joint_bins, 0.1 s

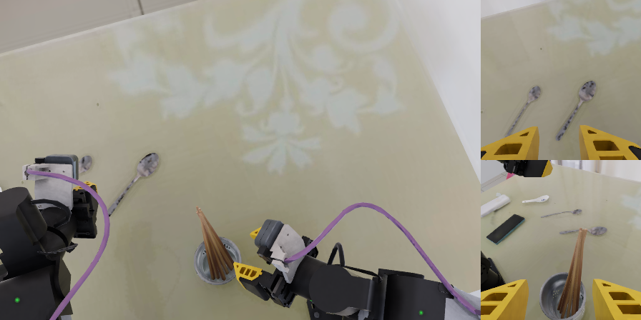R joints 68 30 42 -38 14 17, 121 -32 263, 55 73 -41, 74 -65 -16, 44. L joints 7 55 56 -45 15 14, 282 219 235, 72 -18 -67, -24 -97 1, 24. Camera 51 -4 1060, 26 -5 -96, -20 -98 0

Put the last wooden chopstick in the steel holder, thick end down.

done
